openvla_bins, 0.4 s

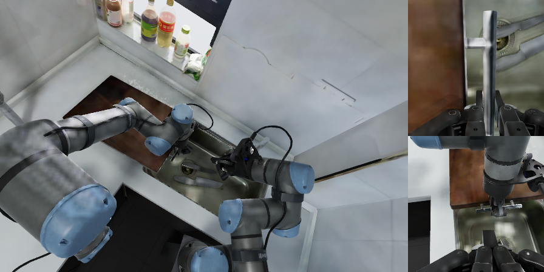R 38 86 759, -70 -7 71, 56 -67 49, 0. L -123 73 1003, -16 49 86, 88 47 -10, 13. Camera 1210, 28 -41 -87

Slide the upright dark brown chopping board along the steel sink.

128 128 128 128 128 128 0 141 125 112 124 136 123 0
